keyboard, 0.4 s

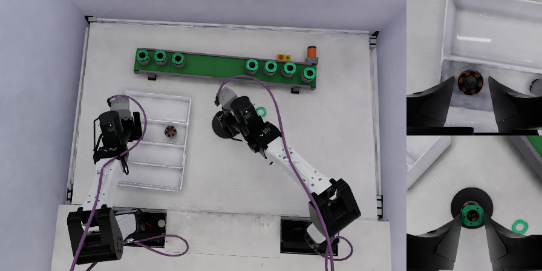R 87 986 212, -43 76 48, 75 0 66, 39. L -267 1021 192, -3 76 65, 100 0 4, 62. Camera 1064, 0 99 15, 100 0 0

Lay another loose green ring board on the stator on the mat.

R> w1 x39 L> r1 i1
